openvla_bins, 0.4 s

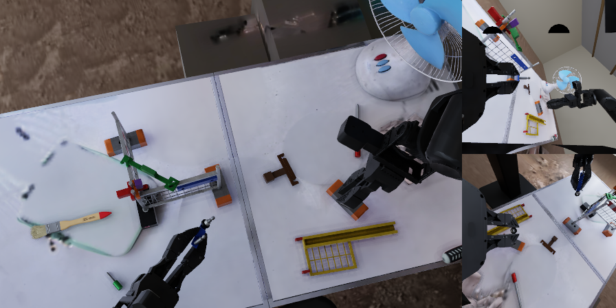R 245 92 1037, -33 47 82, 35 -74 57, 19. L -69 168 989, 54 -68 50, 71 69 16, 14. Camera 1112, 0 -34 -94

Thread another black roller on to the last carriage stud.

97 128 112 120 105 125 0 161 110 134 118 137 133 0
